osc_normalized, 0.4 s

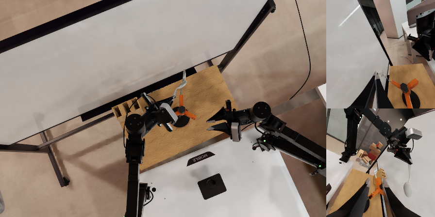R 156 -55 274, 17 98 -5, 78 -10 62, 31. L 289 50 353, 38 -91 -18, -85 -27 -44, 2. Camera 99 162 1473, 15 -6 -99, -37 -93 0

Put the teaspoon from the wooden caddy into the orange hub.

[0.000, 0.000, 0.000, 0.000, 0.000, 0.000, 0.32, -0.627, -0.031, -0.230, -0.050, -0.194, -0.431, 1.00]
